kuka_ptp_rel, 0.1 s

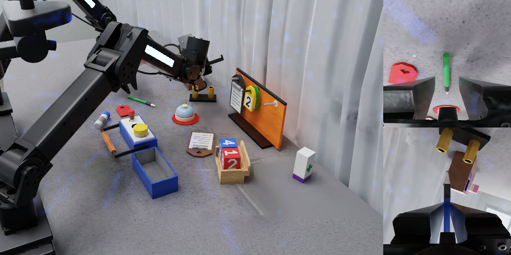R joints 28 155 122 13 -24 -32, 592 143 136, 55 77 -33, -82 44 -35, 9. L joints 16 128 77 -32 30 78, 415 289 41, 22 -45 -86, 89 45 0, 32. Camera 23 -833 611, 41 74 -53, 87 -49 0

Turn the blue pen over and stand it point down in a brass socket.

R: PTP_REL {A1 0.17, A2 2.15, A3 3.65, A4 -0.76, A5 -0.49, A6 4.12}
R: GRIP(0.0)
L: GRIP(33.5)
